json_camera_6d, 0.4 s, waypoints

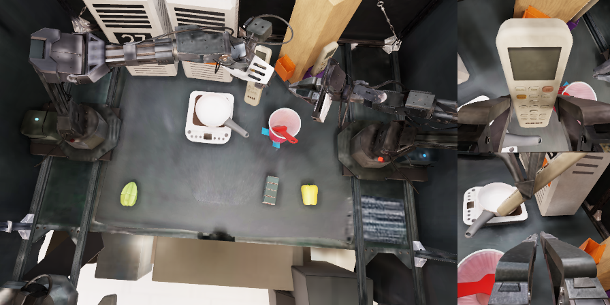R 180 -181 736, -84 -26 48, 33 -94 8, 0. L 79 -205 750, 43 5 90, 79 47 -40, 45. Camera 873, 1 -26 -97
{"right": {"position": [0.180, -0.181, 0.736], "rotation": [-0.436, -0.225, -0.871, 0.335, -0.939, 0.076], "gripper": 0.000}, "left": {"position": [0.079, -0.205, 0.750], "rotation": [0.438, -0.884, -0.163, 0.790, 0.465, -0.399], "gripper": 0.045}}

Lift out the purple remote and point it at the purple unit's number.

{"right": {"position": [0.272, -0.224, 0.789], "rotation": [-0.329, -0.540, -0.774, 0.735, -0.661, 0.149], "gripper": 0.000}, "left": {"position": [0.150, -0.274, 0.754], "rotation": [0.475, -0.646, -0.597, 0.599, 0.735, -0.319], "gripper": 0.000}}
